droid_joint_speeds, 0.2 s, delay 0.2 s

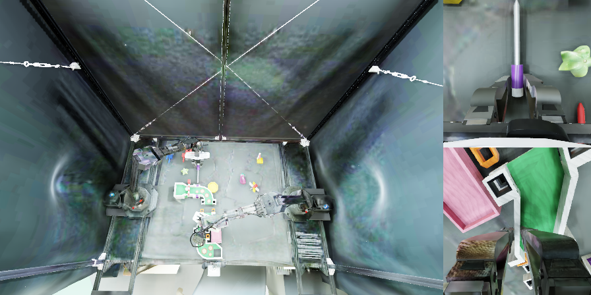R joints 14 45 -35 -6 84 -49, -107 50 49, 12 -4 -99, 43 90 2, 6. L joints 43 27 5 -15 68 -44, 228 139 23, -31 -2 -95, -4 100 -1, 15. Camera -234 9 1226, 45 -1 -90, 2 -100 2

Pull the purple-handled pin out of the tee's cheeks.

[0.00, 0.00, 0.00, 0.00, 0.00, 0.00, 1.00, -0.02, 0.04, 0.04, -0.01, -0.08, 0.01, 1.00]
